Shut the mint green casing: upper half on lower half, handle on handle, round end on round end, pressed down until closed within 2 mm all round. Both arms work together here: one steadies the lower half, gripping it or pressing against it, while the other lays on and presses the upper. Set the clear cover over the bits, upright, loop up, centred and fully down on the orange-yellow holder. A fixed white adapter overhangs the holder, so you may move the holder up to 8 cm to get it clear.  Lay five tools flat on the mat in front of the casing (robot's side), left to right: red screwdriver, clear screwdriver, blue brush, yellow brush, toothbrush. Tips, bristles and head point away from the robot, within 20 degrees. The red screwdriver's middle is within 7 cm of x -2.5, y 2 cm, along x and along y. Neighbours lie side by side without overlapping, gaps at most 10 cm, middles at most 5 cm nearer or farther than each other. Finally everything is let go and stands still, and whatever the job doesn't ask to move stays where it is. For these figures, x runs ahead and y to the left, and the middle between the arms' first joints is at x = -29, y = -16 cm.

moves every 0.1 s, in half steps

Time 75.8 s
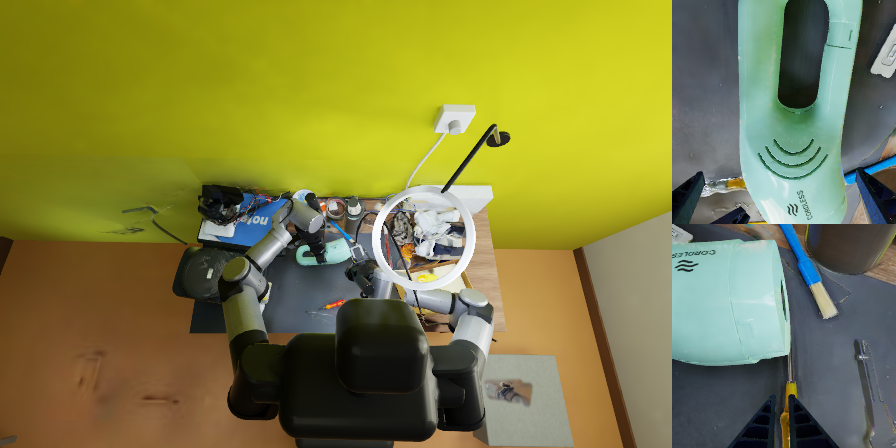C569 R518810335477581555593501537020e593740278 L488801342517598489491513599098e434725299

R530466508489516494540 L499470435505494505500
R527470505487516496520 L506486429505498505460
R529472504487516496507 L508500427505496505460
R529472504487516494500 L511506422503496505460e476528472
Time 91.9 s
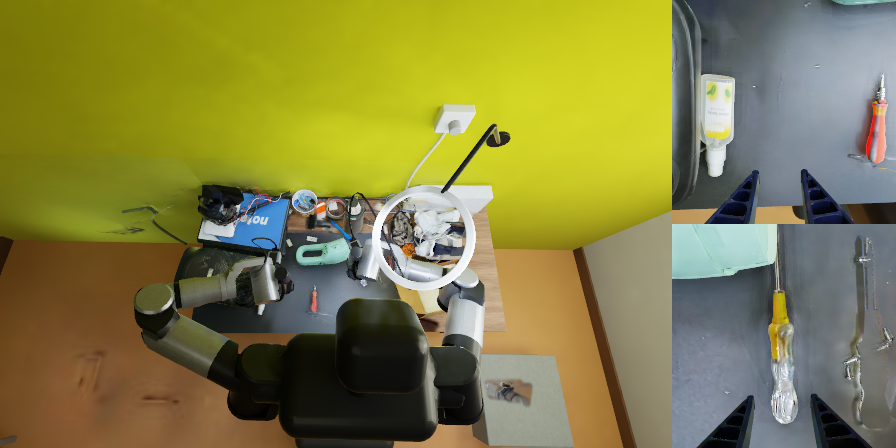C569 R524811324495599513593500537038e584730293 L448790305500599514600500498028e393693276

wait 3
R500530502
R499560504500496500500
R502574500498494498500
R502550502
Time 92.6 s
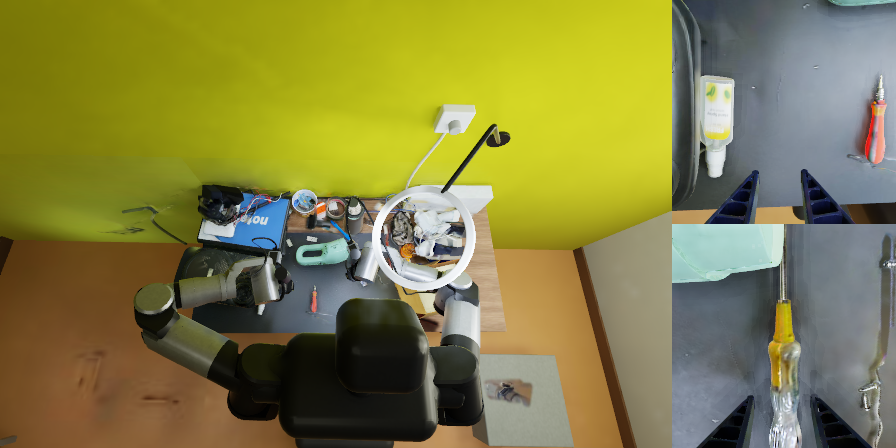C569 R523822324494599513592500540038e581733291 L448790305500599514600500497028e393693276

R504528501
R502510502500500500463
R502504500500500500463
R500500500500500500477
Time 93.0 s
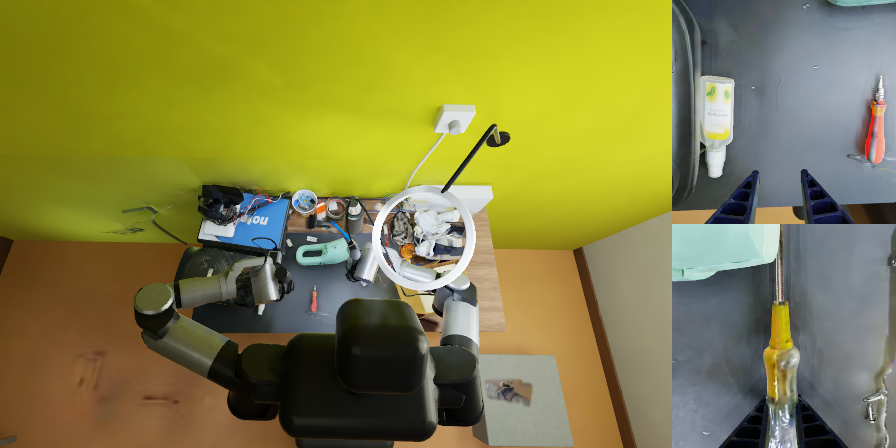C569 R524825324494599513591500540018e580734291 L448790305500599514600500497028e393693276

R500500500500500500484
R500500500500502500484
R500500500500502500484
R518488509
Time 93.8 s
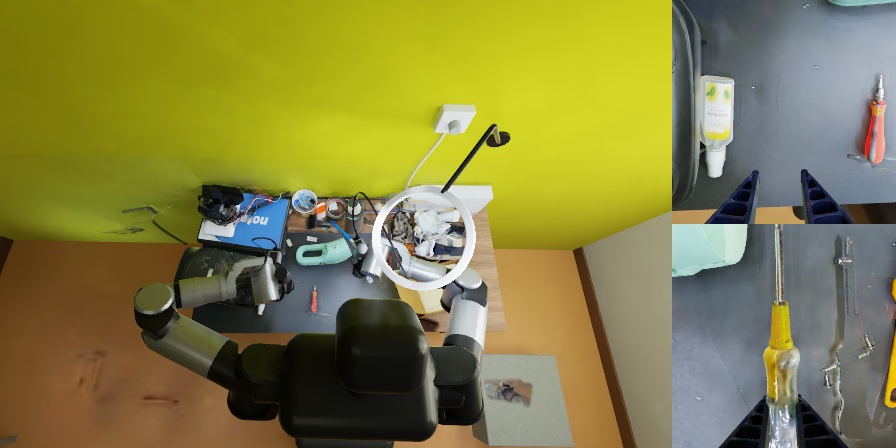C569 R528813326495599513592500540018e586729292 L448790305500599514600500497028e393693276

R497480505e502504498
hold
hold
hold
R498496470500512502490
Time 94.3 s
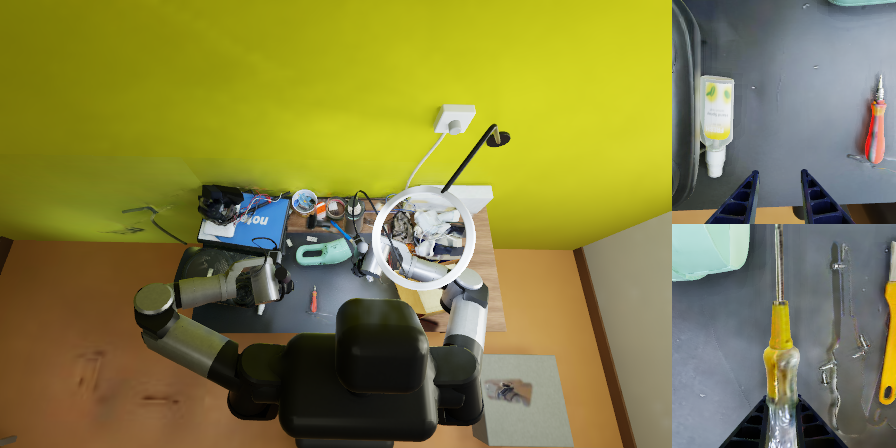C569 R528812325495599513593500538018e587730291 L448790305500599514600500497028e393693276

R499494441501524504490
R500496441500520502490
R484494448498516502490
R465494446496516503490
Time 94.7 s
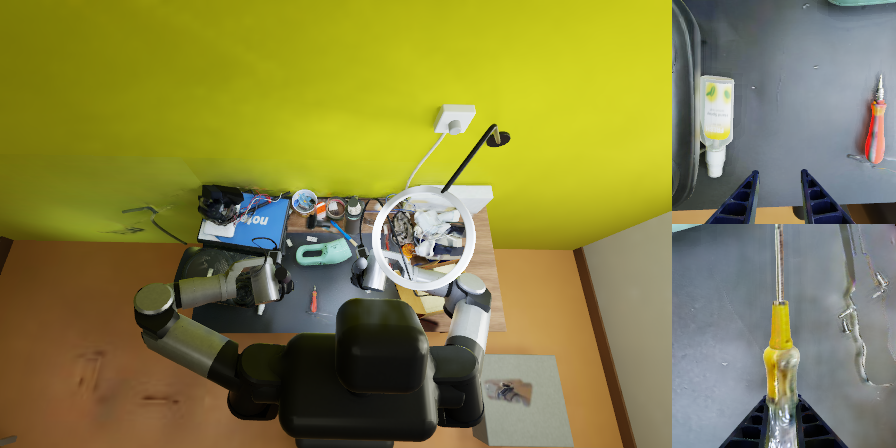C569 R526811314495599514597502523018e588733288 L448790305500599514600500497028e393693276

R462496452496512503490
R456500462498510500490
R446504466500510500490
R440506465500510502490
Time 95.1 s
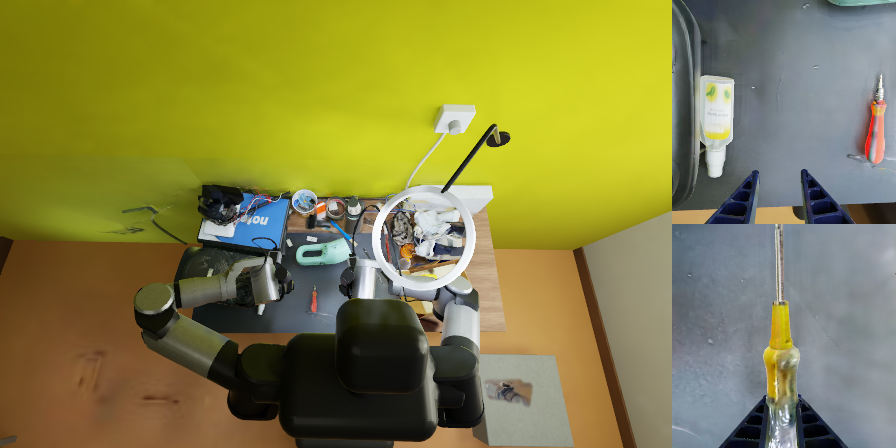C569 R515811306495599513599504514018e581738288 L448790305500599514600500497028e393693276

R445508468500512500490
R440510467498512500490
R443510469500510500490
R445512470500510500490e449500508
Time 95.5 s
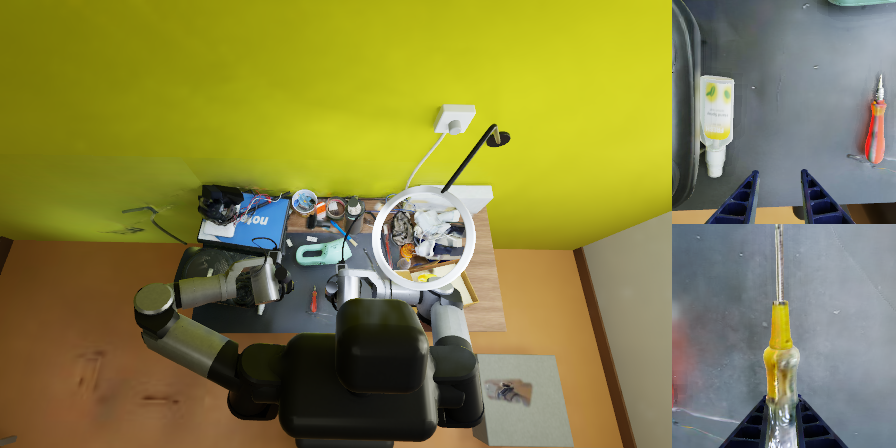C569 R503812300495599513600504505018e570741287 L448790305500599514600500497028e393693276

R443512469500510500490e447496509
R446510474502508500490
R468506484
R489520494500502500490
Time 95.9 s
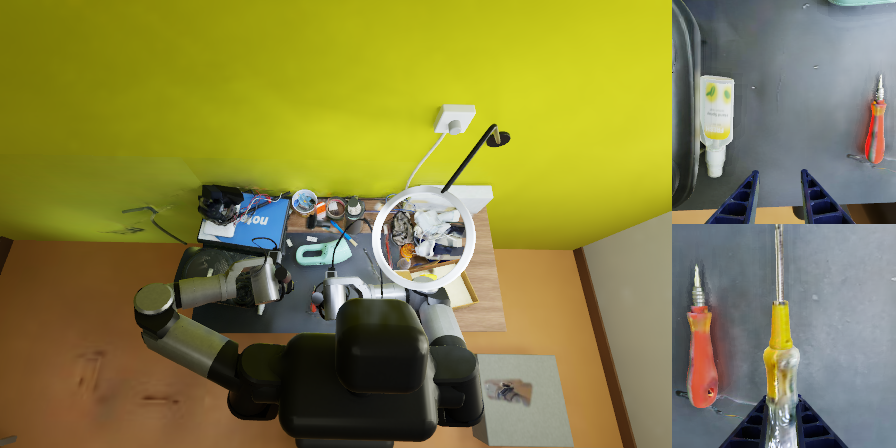C569 R494814295495599514600505501018e561742287 L448790305500599514600500497028e393693276

R493532497e491492506
R493532493500502500490e489492508
R496524499
R496520499
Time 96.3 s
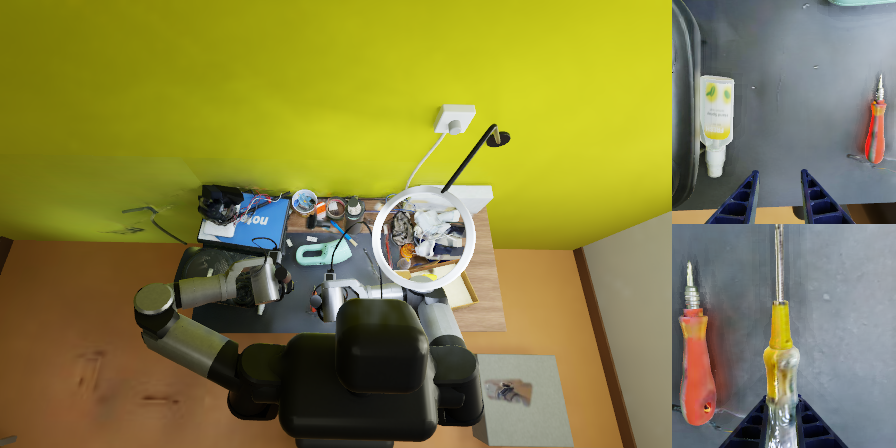C569 R492820294495599514600505500018e560741288 L448790305500599514600500497028e393693276

R497518496500502498490
R497514496
R498514498
R498512498
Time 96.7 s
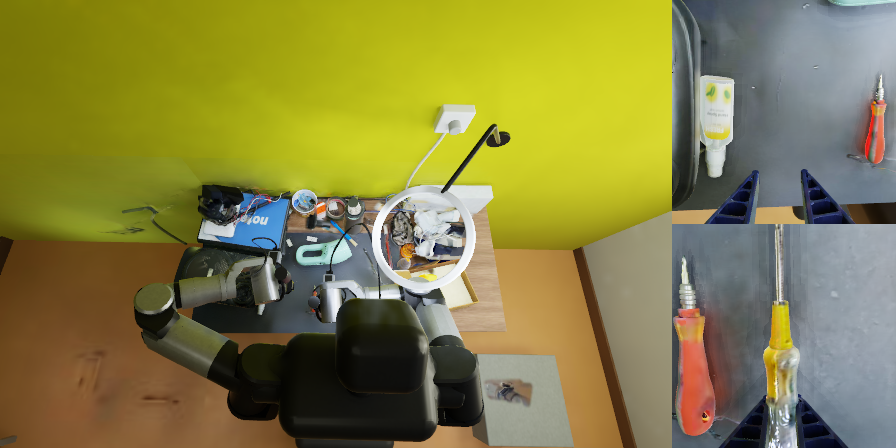C569 R491822294495599514600505499018e558742287 L448790305500599514600500497028e393693276

R500512500e499492506
R500512500e500492508
R505508503
R504504501500502500514
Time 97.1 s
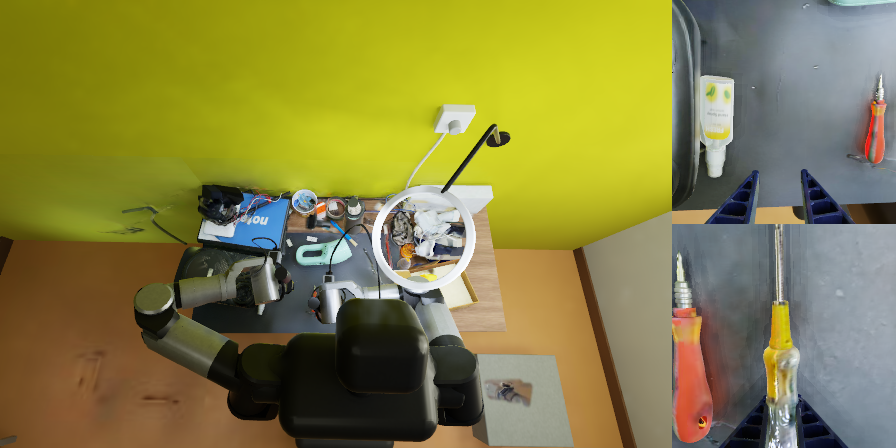C569 R491824294495599514600505499018e558741287 L448790305500599514600500497028e393693276

R502502502500502500514
R502500502500500500512
hold
hold
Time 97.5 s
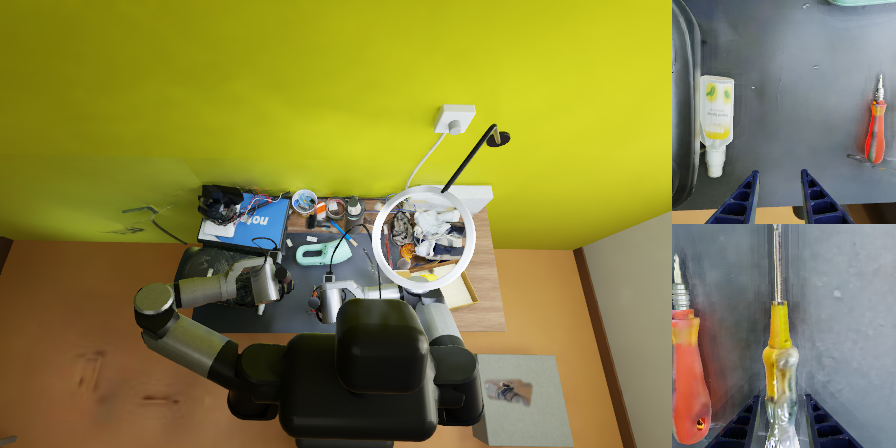C569 R491824294495599514600505498030e558741288 L448790305500599514600500497028e393693276

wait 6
R507462507
R515424515500496500500
R525434536502492500511
R538464548504488497511
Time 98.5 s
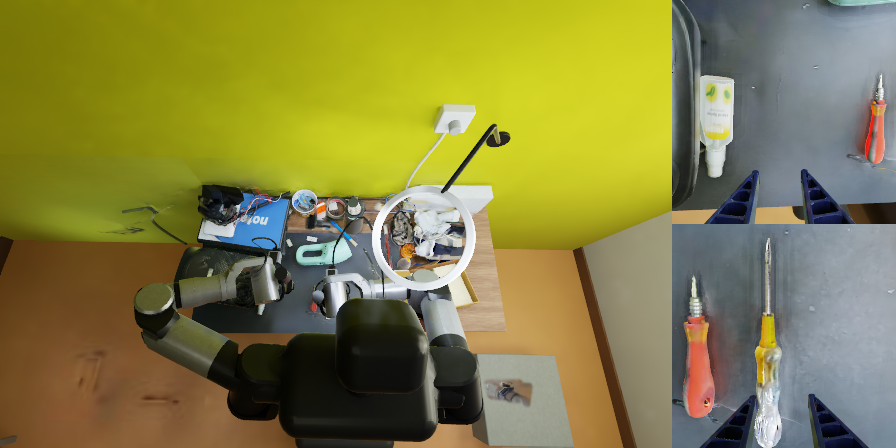C569 R496814298495599514600504503037e563736292 L448790305500599514600500497028e393693276

R545478550503490495507
R542484549502490498500
R547490550502492500500
R547492550504494497500
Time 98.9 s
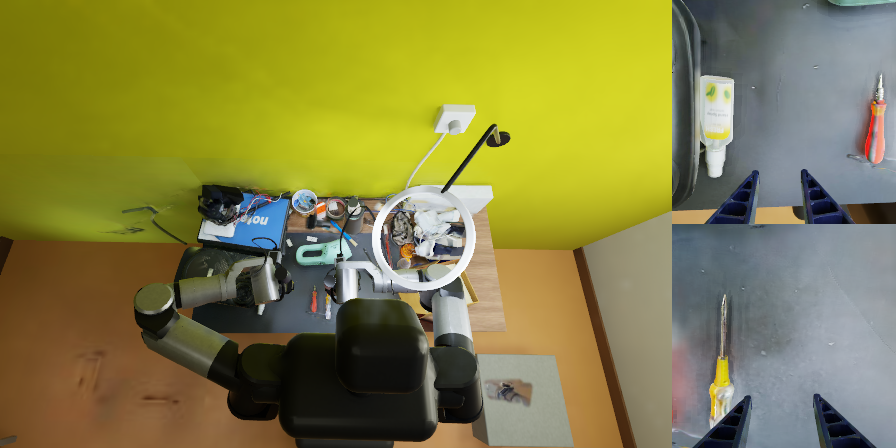C569 R506811308497599515599502511041e571732295 L448790305500599514600500497029e393693276

R546496548504492497500
R549500549504492499500
R551502549504496499500
R548504548504496499500
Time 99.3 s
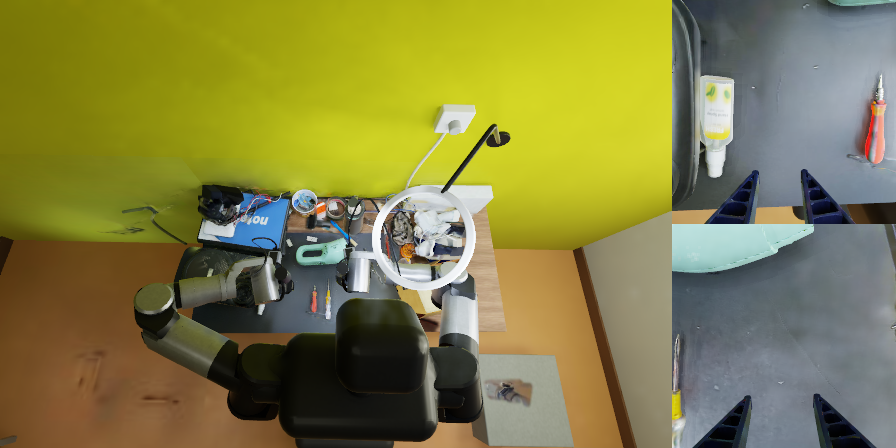C569 R515811318496598518599501517041e579728295 L448790305500599514600500497029e393693276

R551506549504494499500
R550506547504496497500
R550508547504494497500
R549508549504492499500
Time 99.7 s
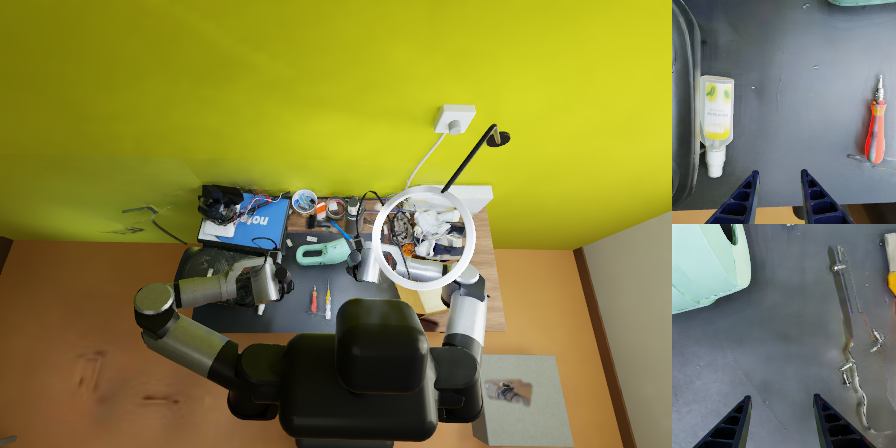C569 R525812328496598521597499523041e585725295 L448790305500599514600500497029e393693276

R551508549504494499500
R548508548504494499500
R549508549504492497500
R546508546504492497500e515504491
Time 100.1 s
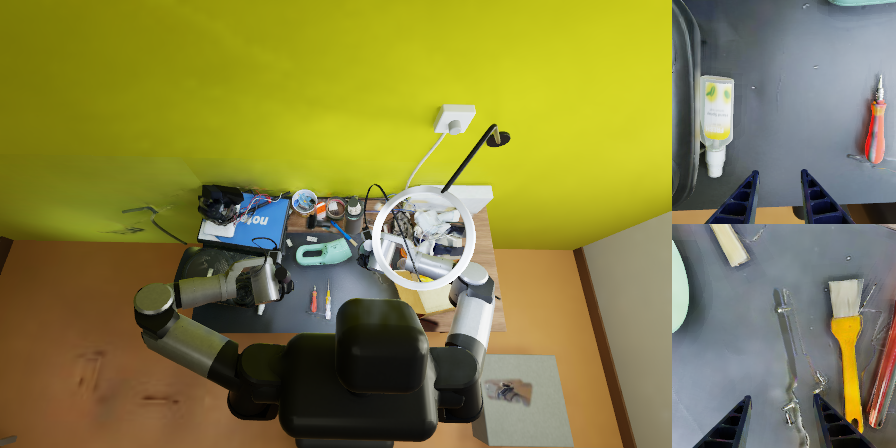C569 R535814338496597523596497529041e589723294 L448790305500599514600500497029e393693276

R528504529e509506492
R523506522502498500500
R521506524502494500500
R525506526502496498500
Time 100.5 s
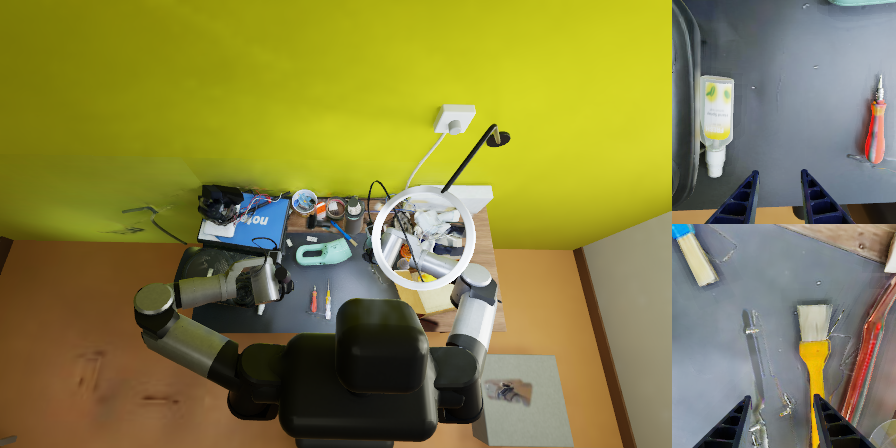C569 R540815343495597524594496533041e591724293 L448790305500599514600500497029e393693276

R520504520502498500500
R515502515502498500500
R513502512
R510502510500498500500
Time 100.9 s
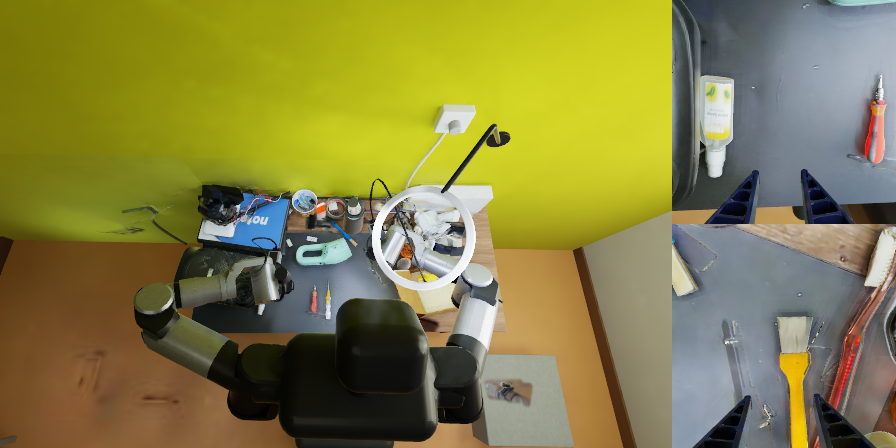C569 R543815346495597525594495535041e591723293 L448790305500599514600500497029e393693276

R508502511
R510502510502498500500
R508500511
R510502508
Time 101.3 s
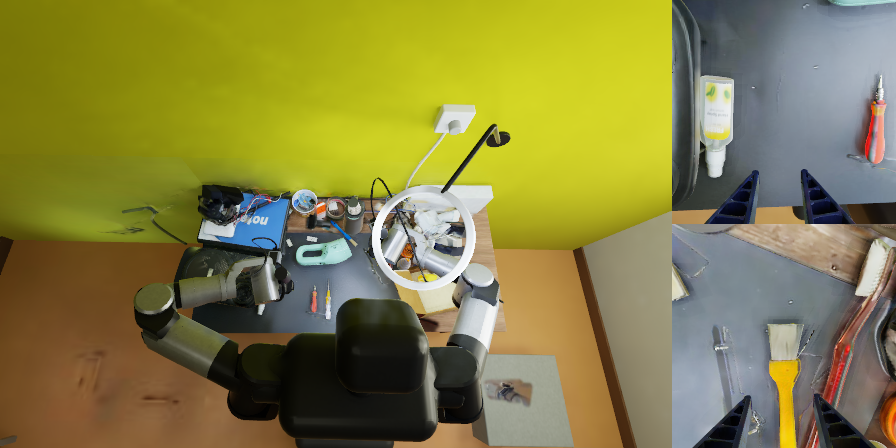C569 R544815348495596526593495537041e592723293 L448790305500599514600500497029e393693276

R505502505
hold
hold
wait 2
R500504500
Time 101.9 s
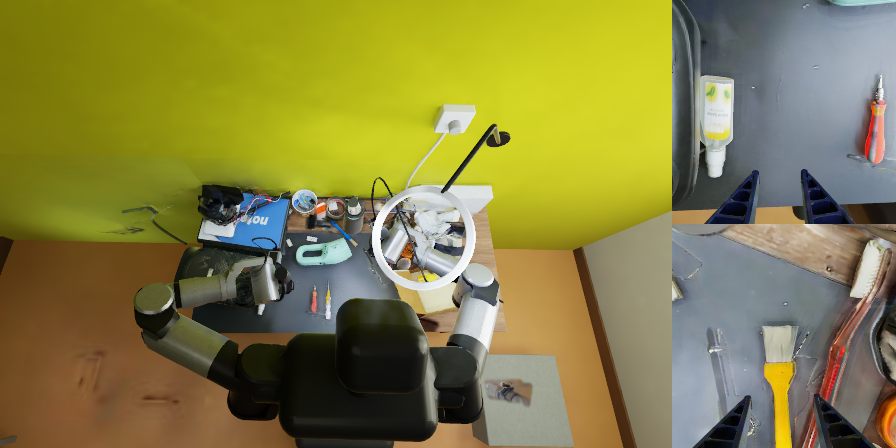C569 R545816348495596526593495536041e592723293 L448790305500599514600500497029e393693276

R498510500
R498514500
R500514500
R502512500
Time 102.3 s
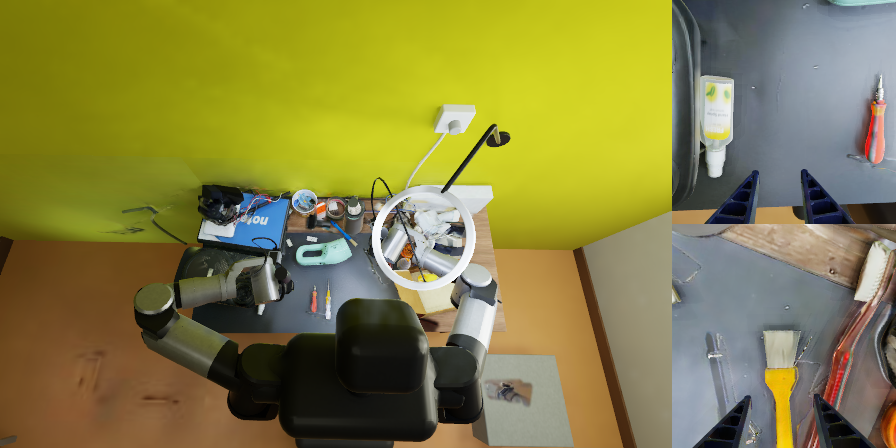C569 R544817349495596526593495536041e591724293 L448790305500599514600500497029e393693276

R500512500
R500514500
R502514500
R502514500
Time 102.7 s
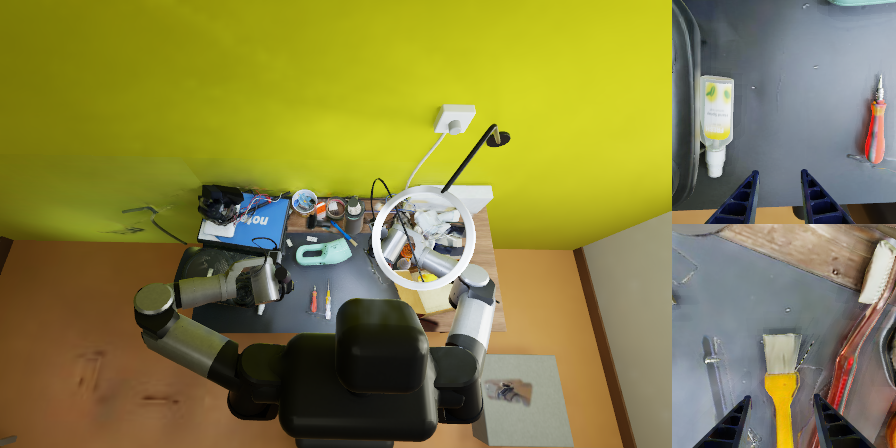C569 R544819349495596526593495536041e590725293 L448790305500599514600500497029e393693276

R502512498
R500512498
R500514500
R500516500
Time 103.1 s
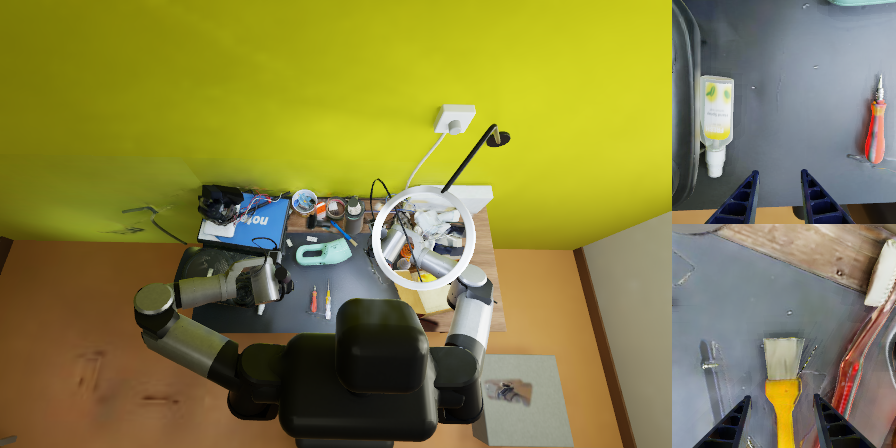C569 R544821349495596526593495536041e589726293 L448790305500599514600500497029e393693276

R502516500
R502512500
R502510498
R502510498
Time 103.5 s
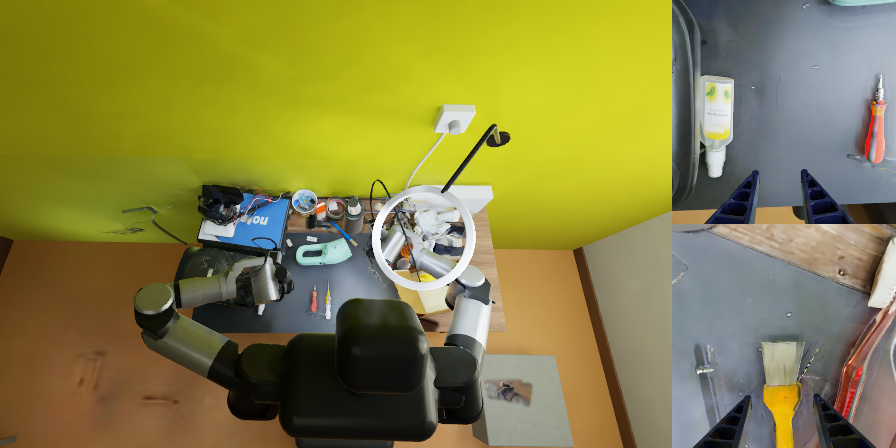C569 R544823350495596526593495536041e588727293 L448790305500599514600500497029e393693276

R502510498
R502510498
R502510498
R502510498
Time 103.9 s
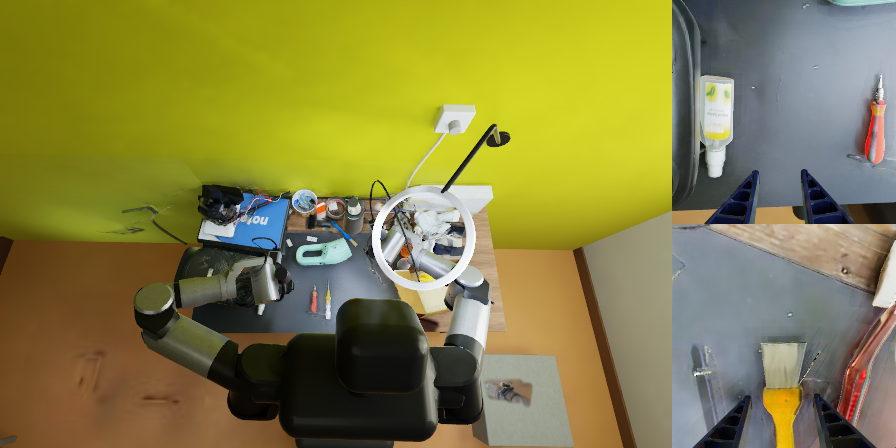C569 R544824350495596526593495536041e587727293 L448790305500599514600500497029e393693276

R500500500
R500500500
hold
hold
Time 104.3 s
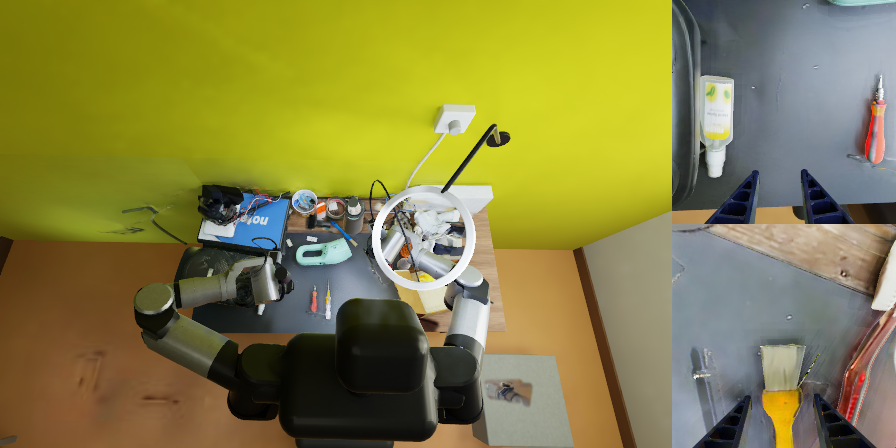C569 R544824350495596526593495536041e587727293 L448790305500599514600500497029e393693276

hold
R500500498
R500498498500500500460
R500500500500500500460
R502500500500500500473
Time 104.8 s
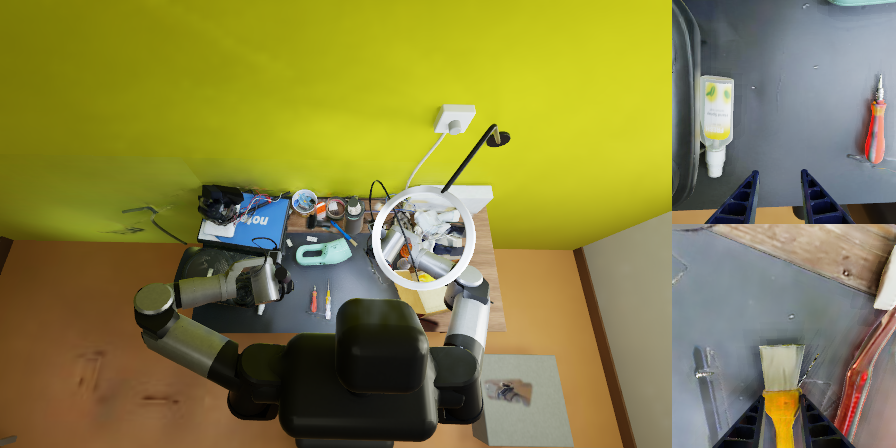C569 R544824350495596526593495536023e587727293 L448790305500599514600500497029e393693276

R502500500500500500478
R500500500500500500478
R500500500500500500478
R500454500
R500410500
R496430509
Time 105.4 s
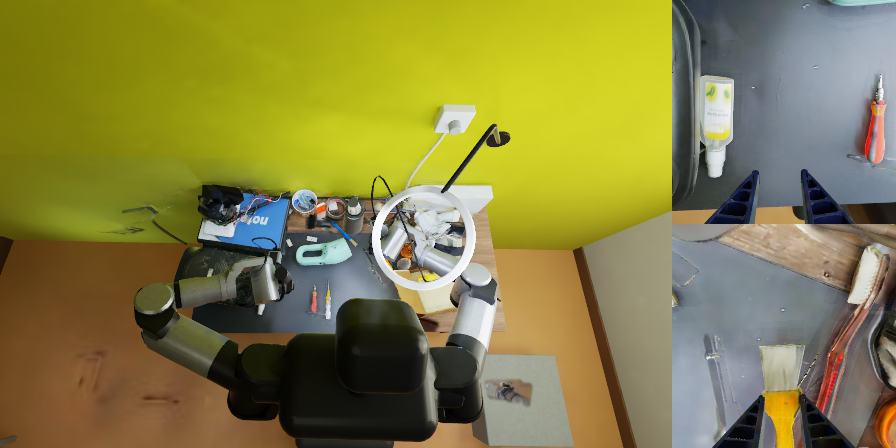C569 R544815350495597526593495536023e590723294 L448790305500599514600500497029e393693276

R493478504
hold
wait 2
R485500474500508500490
R468500449500516500490
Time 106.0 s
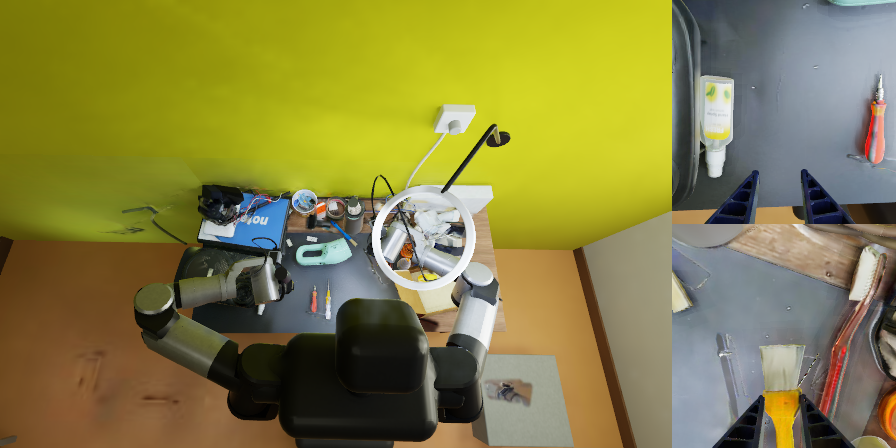C569 R542813347496596526595495531023e591722294 L448790305500599514600500497029e393693276

R457502437500514500490
R470502461500506500490
R470502461500506500490
R466502450500514500490
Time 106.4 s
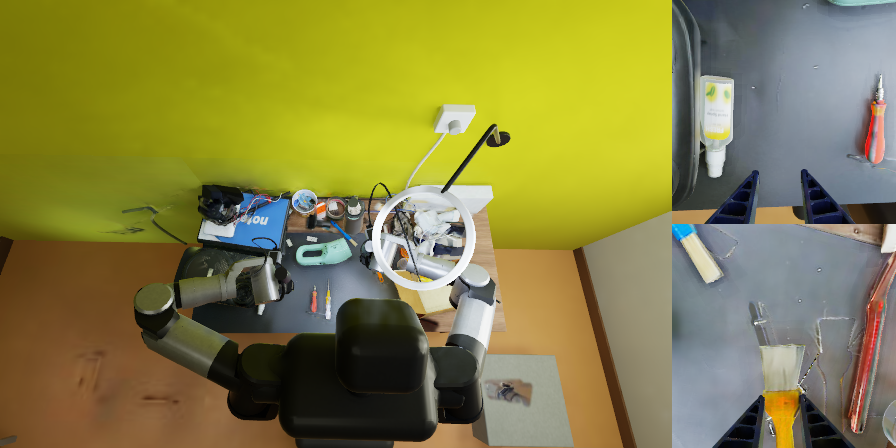C569 R536813338499596527597495522023e590725293 L448790305500599514600500497029e393693276

R452502434498512502490
R474500460500506500490
R472502463500508500490e486526491
R466502452500514500490e477534488
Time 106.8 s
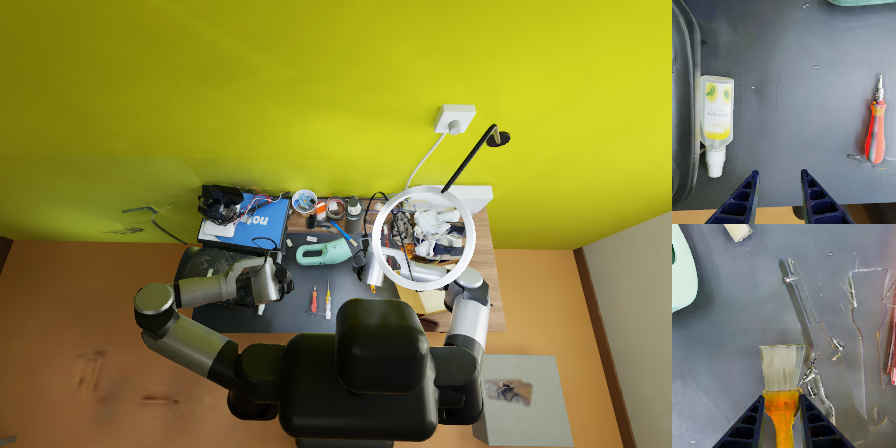C569 R530814328502596527599494514023e587729292 L448790305500599514600500497029e393693276

R451502436498514502490
R472500463500508502490
R472500461500508500490
R468500451500514500490
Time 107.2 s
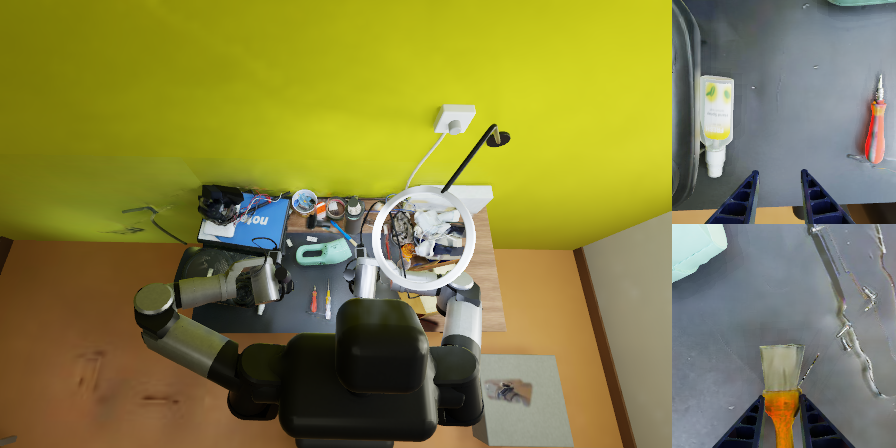C569 R523814318504596526600495504023e582734290 L448790305500599514600500497029e393693276

R456502442498512502490
R474502462500508500490
R483516477500504500490
R491528485
